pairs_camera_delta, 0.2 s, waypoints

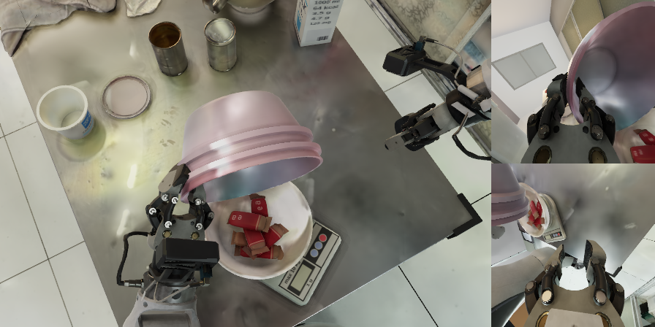R 249 -37 675, -51 36 78, 70 -36 62, 37. L -79 9 568, 16 -99 -2, 90 14 40, 6. Camera 796, 0 -34 -94

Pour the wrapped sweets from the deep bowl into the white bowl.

R: position x=+0 y=+0 z=+0 rotation rx=+0.0 ry=+0.1 rz=+0.1 grip=+1 | L: position x=-13 y=-36 z=-1 rotation rx=-9.8 ry=+4.0 rz=-1.5 grip=-6
